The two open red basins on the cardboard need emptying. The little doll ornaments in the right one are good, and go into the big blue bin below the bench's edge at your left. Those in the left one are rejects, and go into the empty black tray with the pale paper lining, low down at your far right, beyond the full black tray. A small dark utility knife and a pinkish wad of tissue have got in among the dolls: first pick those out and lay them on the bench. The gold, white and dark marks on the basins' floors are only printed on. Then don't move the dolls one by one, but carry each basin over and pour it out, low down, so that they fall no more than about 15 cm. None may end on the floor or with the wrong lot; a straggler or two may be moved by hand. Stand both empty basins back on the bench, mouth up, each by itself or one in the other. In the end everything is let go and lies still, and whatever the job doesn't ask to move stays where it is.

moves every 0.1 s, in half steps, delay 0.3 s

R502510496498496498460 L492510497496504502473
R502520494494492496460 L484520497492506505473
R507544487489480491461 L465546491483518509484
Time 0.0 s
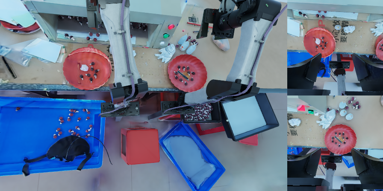C572 R599629360495589546600502508087 L492626354496587549600499509087

R510558481485468487484 L445568488475526514500
R515584467480452480491 L421598482467538515500
R519596459480440478500 L409614479463550517500
R522614452480428478500 L400630474463560515500
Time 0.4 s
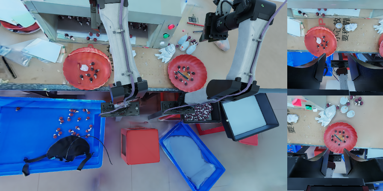C572 R599635359494592539599501512038 L490630353496589545600501505060

R524624454482422480500 L396634474465568511500
R525632458483420483500 L400640474471570510500
R527636464487420485500 L401644478475568506500
R526630476495432488500 L417646481484562505500
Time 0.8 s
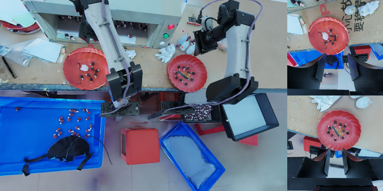C572 R600654351491598520592500539033 L476650348499597525599505485060

R523624486501442490500 L425646490490554505500
R520594502507460493500 L448622496496540504500
R515570513510474495500 L463596505500528506500
R512542521512484495500 L477560510502516506500
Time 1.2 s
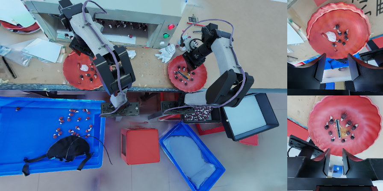C572 R602679341491600503573505568033 L463674343504599510591501457060

R511530515506490496500 L485540507502510504500
R507516507502494498500 L490522501
R506508500 L496514496
R504506494 L501510490
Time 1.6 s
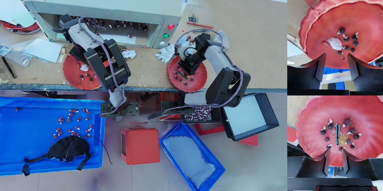C572 R604691341492600505563501577033 L458689343504600509584502446060

R505504490 L503510486494500496500
R503504486 L505510484492500495500
R503504488 L505510484492500495500
R501502488 L505508484492500495500
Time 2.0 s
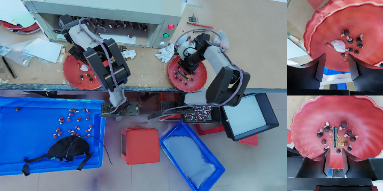C572 R604692343493599508562498578033 L457690344502599512583505445060

R501502490 L505506486494500496500
R501500490 L507502489
R501500492 L507500491
R499500492 L507500493
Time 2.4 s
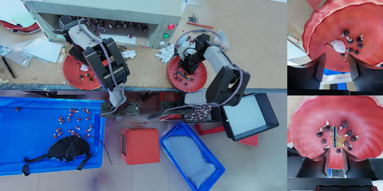C572 R605693343493599507562499579033 L457691344502599511583504445060

R498500494 L504500494
L502500496
hold
hold
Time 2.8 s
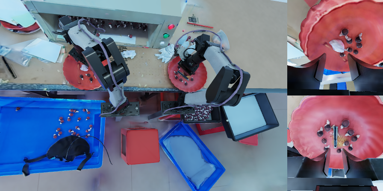C572 R605693342493600506562500579033 L457691343503600509583502445060

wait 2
R498504502 L500504500500502500500
R498508502 L500508500500506500500
R496520504 L498518500500512502500
R493528509 L496528500500516502500
R495538516 L494540505502514502500
